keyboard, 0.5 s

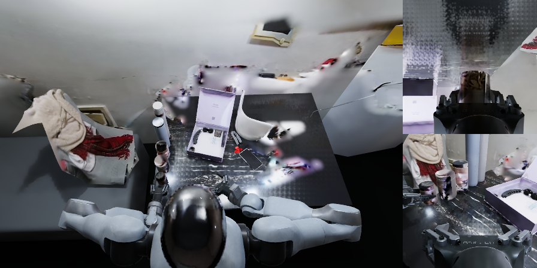R 24 1189 433, -61 51 61, 71 0 71, 100. L -254 1261 472, 1 34 94, -100 0 1, 57. Camera 1309, -1 85 52, 100 2 0

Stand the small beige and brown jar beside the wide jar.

L> d1 f10 w6 x41
